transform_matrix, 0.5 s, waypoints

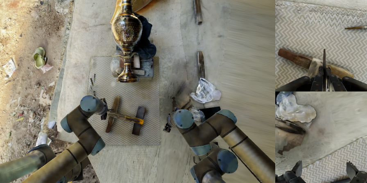R 253 -200 192, -2 -2 -100, -82 58 0, 87. L 356 182 147, -2 -4 -100, 100 -2 -2, 8. Camera 268 -10 1104, 19 -2 -98, -10 -99 0
right matrix: -0.578 -0.816 -0.017 0.253 -0.816 0.578 -0.017 -0.200 0.023 0.004 -1.000 0.192; gripper: 0.087
left matrix: 0.018 1.000 -0.018 0.356 0.999 -0.019 -0.035 0.182 -0.036 -0.018 -0.999 0.147; gripper: 0.008

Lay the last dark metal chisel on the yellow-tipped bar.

right matrix: -0.578 -0.816 -0.016 0.253 -0.816 0.578 -0.017 -0.200 0.023 0.004 -1.000 0.192
left matrix: 0.346 0.938 -0.011 0.314 0.938 -0.346 -0.035 0.118 -0.036 0.002 -0.999 0.130; gripper: 0.000
